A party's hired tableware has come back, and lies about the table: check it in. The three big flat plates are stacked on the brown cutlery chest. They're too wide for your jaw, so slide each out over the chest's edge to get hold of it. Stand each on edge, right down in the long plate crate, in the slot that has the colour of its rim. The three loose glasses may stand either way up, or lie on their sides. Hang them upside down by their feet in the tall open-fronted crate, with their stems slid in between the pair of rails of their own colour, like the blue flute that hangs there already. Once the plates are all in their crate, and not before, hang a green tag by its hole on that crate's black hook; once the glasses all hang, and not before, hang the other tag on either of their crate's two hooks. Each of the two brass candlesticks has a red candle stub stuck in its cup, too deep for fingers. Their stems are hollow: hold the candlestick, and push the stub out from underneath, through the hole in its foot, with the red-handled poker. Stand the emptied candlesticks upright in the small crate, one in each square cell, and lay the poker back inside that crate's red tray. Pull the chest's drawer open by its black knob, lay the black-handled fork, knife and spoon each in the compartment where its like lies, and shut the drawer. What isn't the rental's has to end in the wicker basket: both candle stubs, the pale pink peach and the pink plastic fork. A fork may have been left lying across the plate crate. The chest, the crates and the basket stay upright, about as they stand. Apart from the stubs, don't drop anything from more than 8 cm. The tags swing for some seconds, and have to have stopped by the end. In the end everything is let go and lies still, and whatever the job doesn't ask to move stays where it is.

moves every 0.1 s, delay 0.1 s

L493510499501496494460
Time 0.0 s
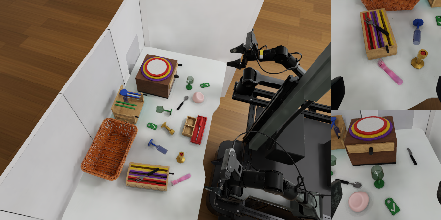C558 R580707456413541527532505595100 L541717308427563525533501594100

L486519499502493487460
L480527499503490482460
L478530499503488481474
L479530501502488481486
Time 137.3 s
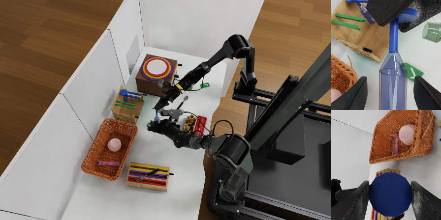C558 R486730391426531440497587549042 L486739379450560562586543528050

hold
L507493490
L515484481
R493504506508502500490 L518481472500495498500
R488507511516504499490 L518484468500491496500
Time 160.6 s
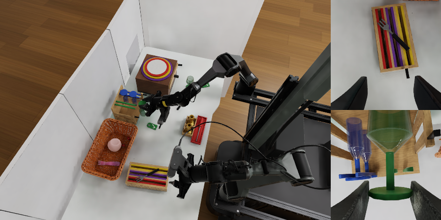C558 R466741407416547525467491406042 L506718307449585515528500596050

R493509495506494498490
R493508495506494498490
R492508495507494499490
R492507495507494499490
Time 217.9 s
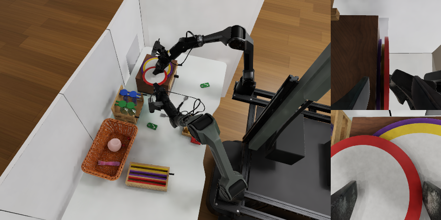C558 R483737461441580496517517597068 L483739432453499588499400499046

hold
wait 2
R501493510 L500500505
R503486519 L500500510
R506483530 L499500513
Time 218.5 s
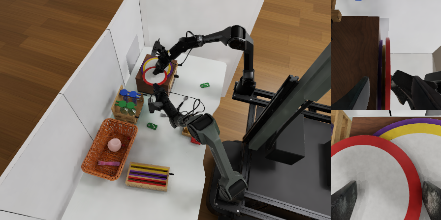C558 R484737462441581496517517597068 L483739432453500588499400499046

R507482538499499501500 L499498516
R505486528 L499497512
R504490525 L499497510
R504495522 L498497509
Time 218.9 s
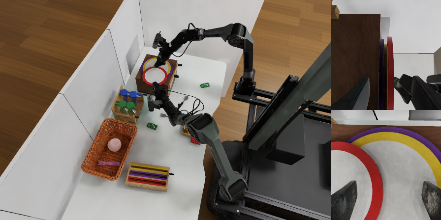C558 R485733473441580496516516597068 L483740436453500588499400499046

R504497520500499500500 L498497509
R504499521 L499497508
R503501517 L500497507
R502502511 L500497507
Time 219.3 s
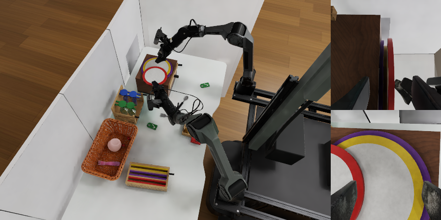C558 R486732479440580497515516598068 L482740437453500588499400499046

R501501506 L499497509
R500500502 L498497510
L498497510
L498497511
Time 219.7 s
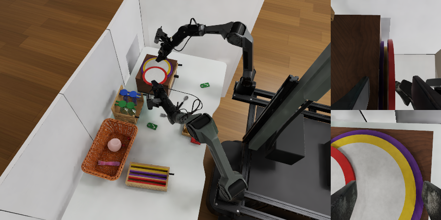C558 R487733481441580497515515598068 L481740438453500588499400499046

L498497512
L499497511
L500497509
L501497506
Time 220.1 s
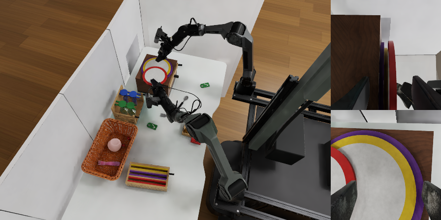C558 R487733481441580496515517597068 L480740441453500588499400499046

L501496505
L501496504
L501496504
L501497503
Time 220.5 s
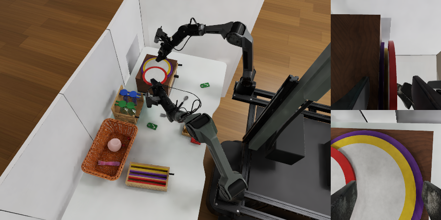C558 R487733481441580496516517597068 L480740441453500588499400499046

L501498502
hold
hold
hold
